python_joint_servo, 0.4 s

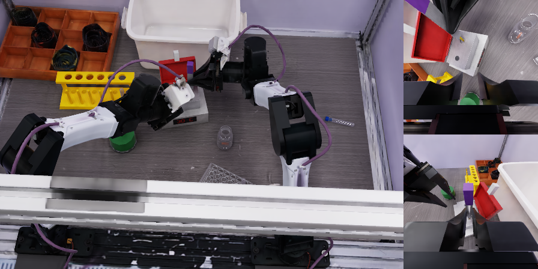R joints 14 119 75 27 -71 -16, 435 -30 160, 7 99 -8, 100 -7 -1, 12. L joints -38 96 58 -1 1 27, 360 39 112, 60 -50 -62, -78 -52 -34, 39. Camera -391 -88 1284, 50 2 -87, 5 -100 0
right.servo_j([0.238, 2.077, 1.315, 0.468, -1.240, -0.271])
right.gripper.move(0.012)
left.servo_j([-0.668, 1.671, 1.014, -0.021, 0.015, 0.468])
left.gripper.move(0.039)

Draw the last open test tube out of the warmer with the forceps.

right.servo_j([0.241, 2.107, 1.313, 0.491, -1.238, -0.254])
right.gripper.move(0.000)
left.gripper.move(0.040)
